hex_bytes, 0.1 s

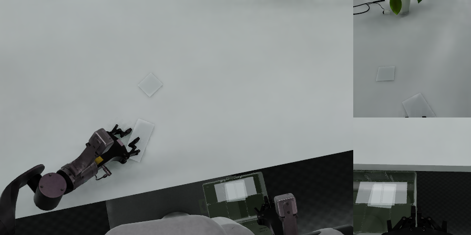R 237 1127 -23, -14 71 69, 98 -1 20, 1. L -119 1093 137, 63 55 54, 66 -2 -75, 24. Camera 1109, 0 99 17, 100 0 0

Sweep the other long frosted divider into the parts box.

800800800800800800FFF81F8318247C47F7834A2B
